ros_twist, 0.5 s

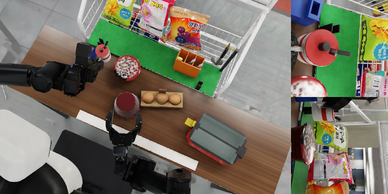R 360 -115 120, 95 33 0, 33 -95 0, 92. L 492 64 141, 63 5 -77, 8 -100 1, 7. Camera 175 -279 1249, 22 9 -97, 39 -92 0

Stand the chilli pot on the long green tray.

right_twist: {linear: {x: 0.000, y: 0.000, z: 0.000}, angular: {x: 0.00, y: 0.00, z: 0.00}}
right_gripper: {position: 0.091}
left_twist: {linear: {x: 0.098, y: 0.052, z: 0.070}, angular: {x: 0.00, y: -0.01, z: -0.07}}
left_gripper: {position: 0.000}
